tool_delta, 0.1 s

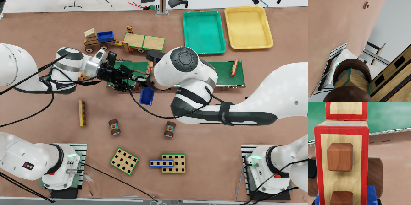R -53 725 308, -32 93 19, 93 34 -11, 53. L -114 767 340, 92 25 -31, 36 -85 38, 52. Camera 1024, -4 95 31, 100 4 0

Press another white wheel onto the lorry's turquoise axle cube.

R500500500500500500460 L501501501499501500460
